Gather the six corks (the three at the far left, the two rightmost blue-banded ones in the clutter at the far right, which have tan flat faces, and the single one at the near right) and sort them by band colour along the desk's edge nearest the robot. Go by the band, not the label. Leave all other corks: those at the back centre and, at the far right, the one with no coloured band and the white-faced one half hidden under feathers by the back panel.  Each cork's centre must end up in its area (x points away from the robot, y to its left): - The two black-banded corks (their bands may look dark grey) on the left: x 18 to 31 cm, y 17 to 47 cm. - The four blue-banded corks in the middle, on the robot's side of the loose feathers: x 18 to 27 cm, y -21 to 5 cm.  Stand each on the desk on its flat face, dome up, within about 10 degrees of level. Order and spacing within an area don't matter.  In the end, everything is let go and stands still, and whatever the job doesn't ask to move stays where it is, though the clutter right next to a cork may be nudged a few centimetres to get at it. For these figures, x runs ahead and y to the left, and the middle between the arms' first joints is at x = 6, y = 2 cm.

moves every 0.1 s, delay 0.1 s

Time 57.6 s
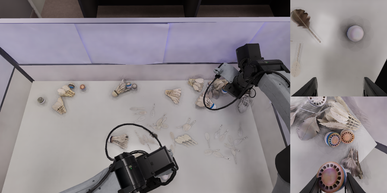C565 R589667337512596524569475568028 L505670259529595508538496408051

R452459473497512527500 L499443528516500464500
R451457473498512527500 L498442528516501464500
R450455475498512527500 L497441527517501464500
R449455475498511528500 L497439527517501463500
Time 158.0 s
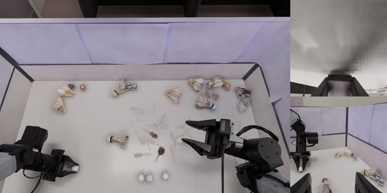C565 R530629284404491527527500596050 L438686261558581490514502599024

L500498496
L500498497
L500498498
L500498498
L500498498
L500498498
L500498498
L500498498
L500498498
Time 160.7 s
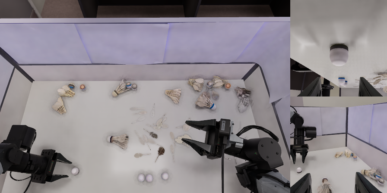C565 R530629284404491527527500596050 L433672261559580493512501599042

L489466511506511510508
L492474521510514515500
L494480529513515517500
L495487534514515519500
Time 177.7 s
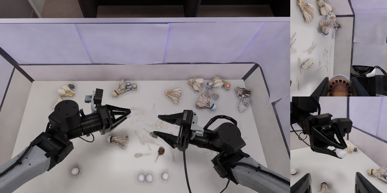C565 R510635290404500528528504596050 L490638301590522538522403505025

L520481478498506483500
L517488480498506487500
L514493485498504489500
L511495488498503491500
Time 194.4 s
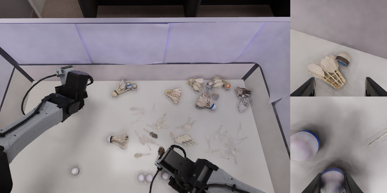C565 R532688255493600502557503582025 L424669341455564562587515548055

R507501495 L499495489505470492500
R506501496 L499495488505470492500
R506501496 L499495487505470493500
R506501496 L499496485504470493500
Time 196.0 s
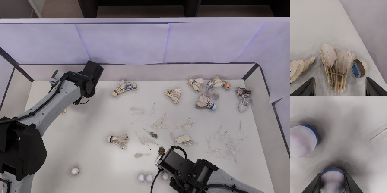C565 R534688255494600501557502582025 L420679341435568534538490592055

R502499498 L494513501498501502500
R502499498 L494512500497501502500
R502499498 L494511500497500502500
R502499499 L494512499497500502500
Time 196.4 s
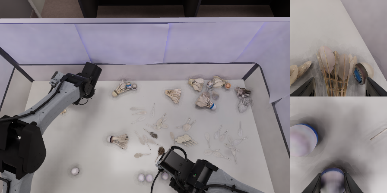C565 R534688255495600501556502583025 L418681343435568535538490592055

R502499499 L494511498497500502500
R502499499 L495510498497501502500
R502499499 L494511497496501502500
R502499499 L494511496496500502500
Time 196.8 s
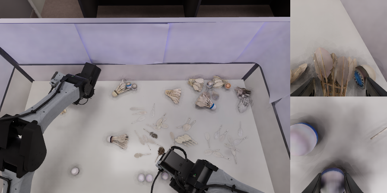C565 R534688254495600501556502582025 L417683344435568536539489592055

R502499499 L494511495495500502500
L494510494495500502500
L495510493494500502500
L495510493494500502500
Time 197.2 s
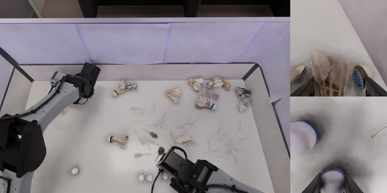C565 R534689254496600501556502582025 L417683344436567536539488591055

L495510492494500502500
L495510493494500502500
L495510492494500502500
L495510492494500502500
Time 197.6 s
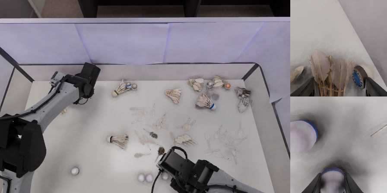C565 R534688254495600501556502582025 L417683344436567536539488591055

L495510492494500502500
L495510492494500502500
L495510492494500502500
L496509493495500502500
L496509494495500502500
L496509494495500502500
L496509494496500502500
L497509494496500502500
L496509494496500502500
L497509494495500501500
L497509494495500501500
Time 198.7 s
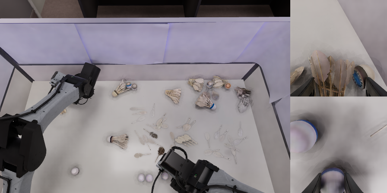C565 R534688254495600501556502582025 L417683344435567536539488591055

L497509494495500501500
L497509494495500501500
L497509494495500501500
L497508494495500501500
L497508494496500501500
L497508494496500501500
L497508494496500501500
L497508494496500501500
L497508494496500501500
L497508494496500501500
L497508494496500501500
L497508494496500501500
L497508494496500501500
L497508494496500501500
L497508494496499501500
L497508494496499501500
L498508494496500501500
L497508494496500500500
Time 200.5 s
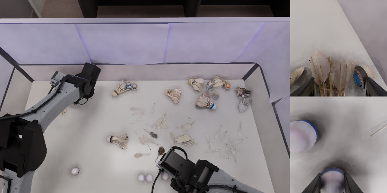C565 R534688254495600501557502582025 L417683344434566536539489591055

L497508494496499500500
L497508494496499500500
L498508494496499500500
L497508494496499500500
L498508494496500500500
L498508493496499500500
L499508493496499500500
L500508492496499500500
L502508491496499500500
L502508491496499499500
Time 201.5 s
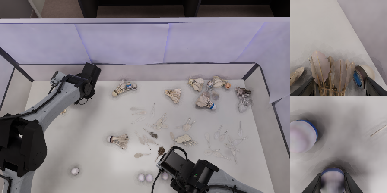C565 R534688254495600501557502582025 L417683344434566536539489591055

L503508490496500499500
L503508490496500499495
L503508490496500499495
L503508490495500499494
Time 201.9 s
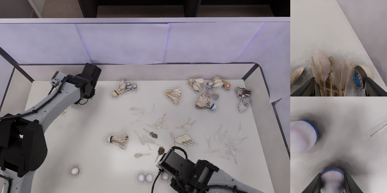C565 R534688254495600501557502582025 L417683345434565537539488591051

L502508489495500499494
L502508489495500499494
L502509489495500499494
L502509489495500498494
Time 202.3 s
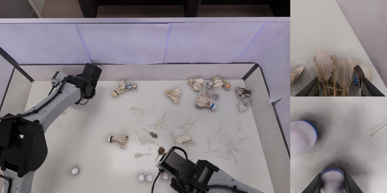C565 R534688254495600501557502582025 L417683345433565537539489591044

L502508490495500498494
L502508491495500497494
L502508491495500497494
L503507493497499497494
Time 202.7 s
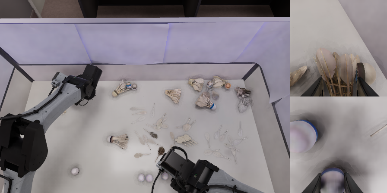C565 R534688254495600501557502582025 L417684343432565535539492592035

L503505496498499497494
L504504498499499496494
L504504498499500496494
L504504497499500496494
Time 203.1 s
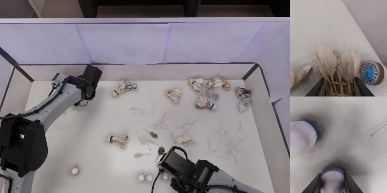C565 R534688254495600501557502582025 L416684343432565534539493592031

L504504497499500496495
L504504497499500496495
L502504498499500496507
L500503499499499496500
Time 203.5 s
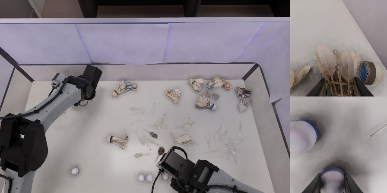C565 R534688254495600501557502582025 L416684343432565534539493592030

L496503500499500496500
L493504501499500496500
L489504501499500496500
L486503502500499496500
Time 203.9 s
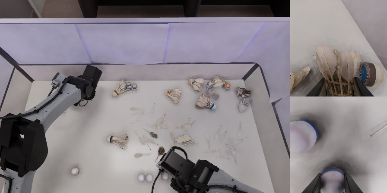C565 R534688254495600501557502582025 L415684343431564534540493592030

L485503502499499495500
L486503503499499495500
L490503502499500494500
L494503502499501494500
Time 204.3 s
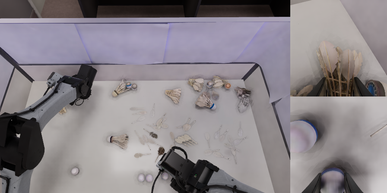C565 R534688254495600501557502582025 L410684344430563533538494592029

L498503501499501494500
L500503500500501494500
L501503500500501493522
L501503500500500493522
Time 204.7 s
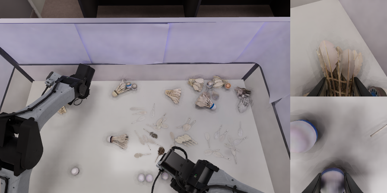C565 R534688254495600501557502582025 L409686343431565533539495592038

L502499502501500494512
L500500500500500500500
L500500500500500500500
hold
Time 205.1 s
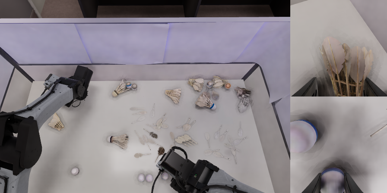C565 R534688254495600501557502582025 L407688342430565530539500592050

hold
L503499502502500498500
L503499502502500497500
L504497501502500497505
L505495501502500497505
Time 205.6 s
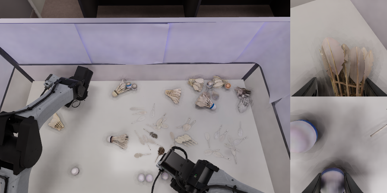C565 R534688254495600501557502582025 L406688341429564529539501592052

L509489500502500497500
L513483499502500496500
L519473497503500495500
L525463495504500494500
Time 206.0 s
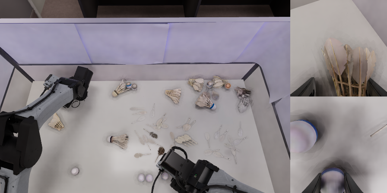C565 R534688254495600501557502582025 L406688340429565527538504592055

L530451495508500493500
L535438496512500491500
L535432499514504491500
L528434506516503492500
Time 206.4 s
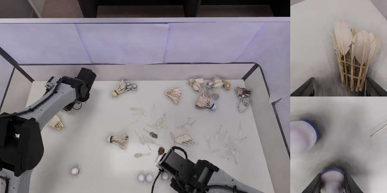C565 R534688254495600501557502582025 L412685335431568523539508592055

L524434508517505493500
L520447508513511497495
L519456508509517499495
L521458513509523501490
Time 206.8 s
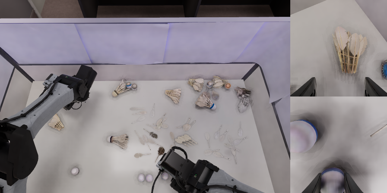C565 R534688254495600501557502582025 L414678332433569528545508589050

L522457519510526501490
L522455522511528501493
L523453525512529501500
L524452527513529501500
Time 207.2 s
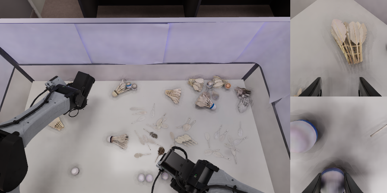C565 R534688254495600501557502582025 L414679330438569537565518574040

L524451528513529500500
L524452528513529500500
L524451527513529501500
L524451527513530501500
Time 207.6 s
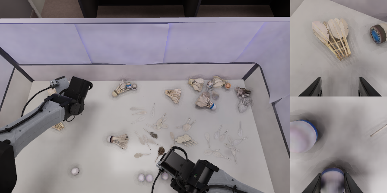C565 R534688254495600501557502582025 L417679331448570549582524552040

L522450527513529501500
L521449527513529500500
L521448527514529500500
L522448526514529500500
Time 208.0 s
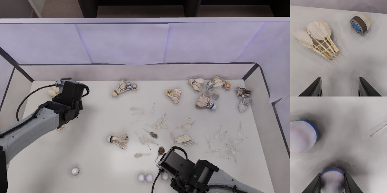C565 R534688254495600501557502582025 L418680331460572556591530527040

L522448526514529500500
L521450529515524499500
L519452530516519498500
L518453530517514497500
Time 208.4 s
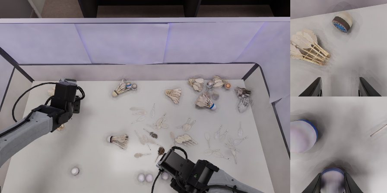C565 R534688254495600501557502582025 L419681332471574561594533504040

L517454527517510496500
L515457526517507495500
L513460526517505495500
L512462526517504495500
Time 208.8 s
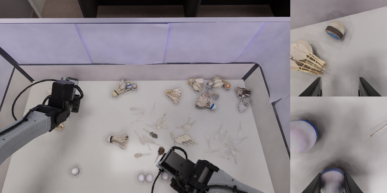C565 R534688254495600501557502582025 L420680334476574563594534497040

L512462525516503495500
L512463523516502495500
L513463521515502495500
L513462521516501495500
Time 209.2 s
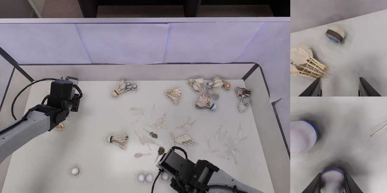C565 R534688254495600501557502582025 L420680335476573564594534496040

L513462521516501495500
L512462521516501495500
L512462521515501495500
L512462520515501495500
L512462520515501495500
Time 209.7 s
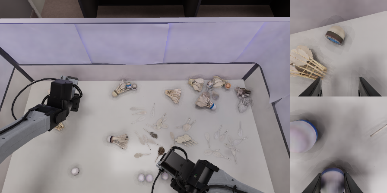C565 R534688254495600501557502582025 L420680335477573564594534496040

L512462520515501495500
L512462520515501495500
L512462520515501495500
L512463519514501495500
L510466517513501496500
L507469515511500496500
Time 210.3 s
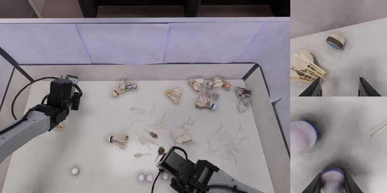C565 R534688254495600501557502582025 L420679337478571567595532497040

L506471512510500497500
L506472511509500497500
L506473511509500497500
L505473511509500497500
L505473511509500497500
L505473510509500497500
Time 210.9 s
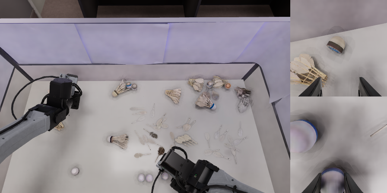C565 R534688254495600501557502582025 L421678338478570568595532498040

L505473510508500497500
L505473510508500497500
L505474510508500497500
L505474509508500497500
L505474509508500497500
L505474509508500498500
L505474509508500498500
L505474509508500498500
L505474509508500498500
L505474509508500497500
L504476509508500498500
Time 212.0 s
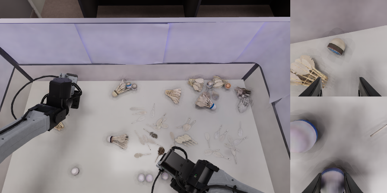C565 R534688254495600501557502582025 L421676339479569570595532498040

L504483507506500498500
L503491504503500499500
L503495503
L503495503
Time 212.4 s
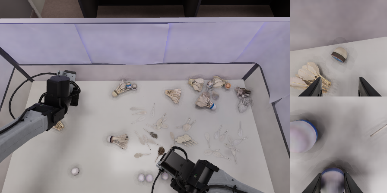C565 R534688254495600501557502582025 L421673340479566572595531499040

L502495503
L502496502
L502497501
L502497501
L502497501501502500500
L501496501501504501500
L499496500501511503500
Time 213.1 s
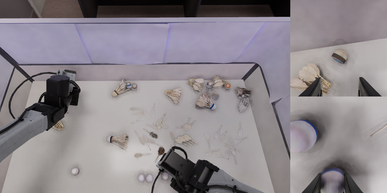C565 R534688254495600501557502582025 L421672340480566572595531499040

L497495499501516504500
L496495498500521506500
L494497498500523507500
L496499499500526508500
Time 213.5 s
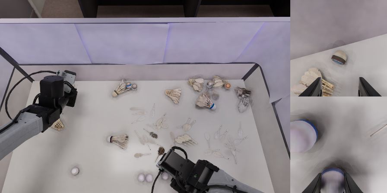C565 R534688254495600501557502582025 L420670340488565575592535484040

L499502499500528508500
L500503500500528508500
L501503500500527507500
L503503500500522505500
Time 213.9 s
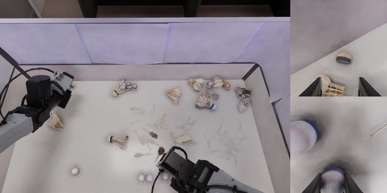C565 R534688254495600501557502582025 L417671341501566575583541463040

L504503499500518504500
L506503499500512502500
L505503499500508501500
L504503499500505500500
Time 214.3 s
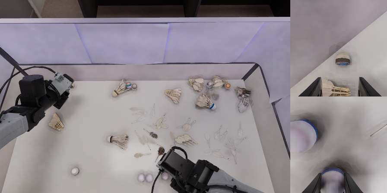C565 R534688254495600501557502582025 L417671341509566575576544452040

L502503499499503500500
L501503499
L501503499
L501503499
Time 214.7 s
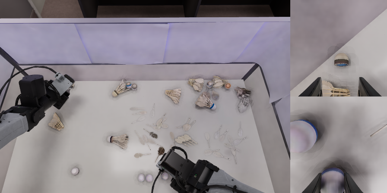C565 R534688254495600501557502582025 L418671341509566575575544451040

L501503499
L501503499
L500503499
L499503499
L499503499
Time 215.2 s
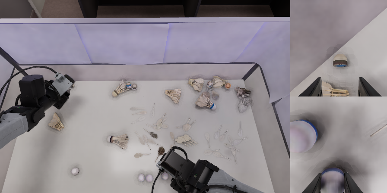C565 R534688254495600501557502582025 L418671341511566574575544451040

L499503500
L500502500
L500502500
L500505503
L500508506500499500500
L500517515500498500500
L500524521500497501500
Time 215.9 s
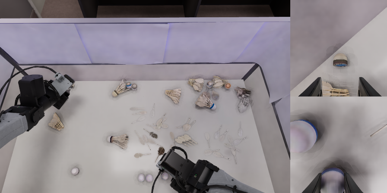C565 R534688254495600501557502582025 L418672341511566574575543450040

L499522519501497501500
L499519517501497501500
L499512517503497500500
L499510520504497500500
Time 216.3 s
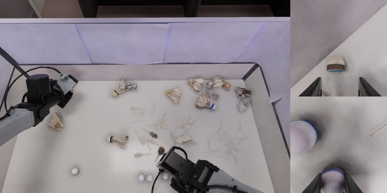C565 R534688254495600501557502582025 L418679346510568573575543449040

L498510516503497500500
L498510513502497501500
L498509512502497501500
L498509512502497501500
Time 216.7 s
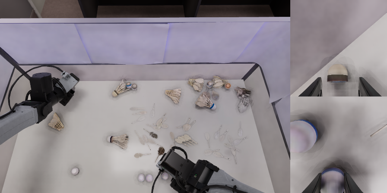C565 R534688254495600501557502582025 L418681349510567573575543450040

L498510511502497500500
L497509509501497500500
L497508509501497500500
L497507509502497501500
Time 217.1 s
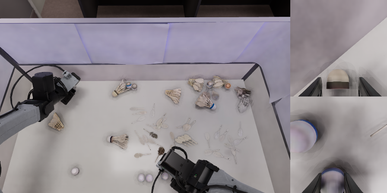C565 R534688254495600501557502582025 L418683351510567574575543450040

L497507508501497501500
L497507505501497501500
L497506505501497501500
L497506504501497500500
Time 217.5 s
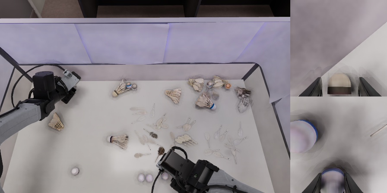C565 R534688254495600501557502582025 L418683352510567574575543450040

L497505504501497500500
L497506504501497500500
L497506504501497501500
L497506504501497501500
L496506504501497501500
L497505504501497500500
L497506504501497500500
L497506504501497501500
L496506504501497501500
L496506504501497501500
L497506503501497501500
L497506503501497501500
L497506503501497500500
L497506503501497500500
L497506503501497500500
L496506503500497501500
L496506503500497501500
L496507503500497501500
L496507503500497501500
L497507503500497501500
L496507503500497501500
L497507503500497501500
L497507502500497501500
L496507502500497501500
L497507502500497500500
L497507502500497500500
L497507502500497501500
L496507503500497501500
L496507502500497501500
L496508502500497501500
L495509503500497501500
L495511503500497501500
L494512503500497501500
L494512503500497501500
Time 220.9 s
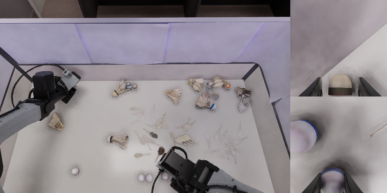C565 R534688254495600501557502582025 L418684352510567574575543450040

L494510503501497501500
L495509503501497501500
L496508503
L496509502
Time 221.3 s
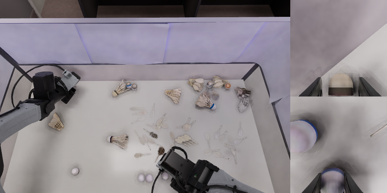C565 R534688254495600501557502582025 L418684352510566574575544451040

L496509502
L496509502
L496509502
L496509502
L496509502
L496507501
L497504501
